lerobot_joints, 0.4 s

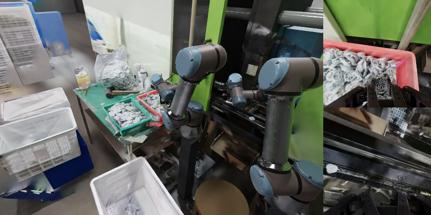R joints 142 -66 109 -162 -106 27, 365 259 126, 51 20 -84, -36 93 0, 50. L joints 168 -110 156 -149 -118 -114, 50 583 89, 50 10 -86, 16 -99 -2, 29. Camera -730 -274 823, 52 65 -56, 78 -63 0
{"right_j1.pos": 142.1, "right_j2.pos": -66.3, "right_j3.pos": 109.1, "right_j4.pos": -161.7, "right_j5.pos": -105.8, "right_j6.pos": 27.4, "right_grip.pos": 57, "left_j1.pos": 168.4, "left_j2.pos": -109.7, "left_j3.pos": 155.5, "left_j4.pos": -149.2, "left_j5.pos": -118.3, "left_j6.pos": -113.6, "left_grip.pos": 33}

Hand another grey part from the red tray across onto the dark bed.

{"right_j1.pos": 141.6, "right_j2.pos": -67.7, "right_j3.pos": 110.4, "right_j4.pos": -161.8, "right_j5.pos": -105.5, "right_j6.pos": 27.0, "right_grip.pos": 57, "left_j1.pos": 168.4, "left_j2.pos": -109.7, "left_j3.pos": 155.5, "left_j4.pos": -149.2, "left_j5.pos": -118.3, "left_j6.pos": -113.6, "left_grip.pos": 21}
